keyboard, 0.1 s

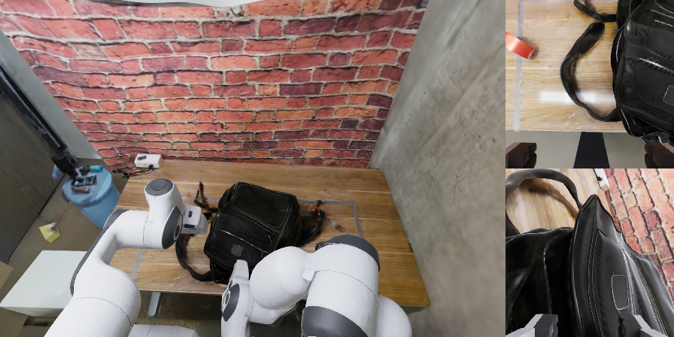R -59 1006 313, -8 49 87, 30 -82 49, 43. L -241 819 387, -2 100 1, 100 2 -4, 78. Camera 1146, 1 77 64, 100 -1 0

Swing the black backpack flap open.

R> d1 w6 z2
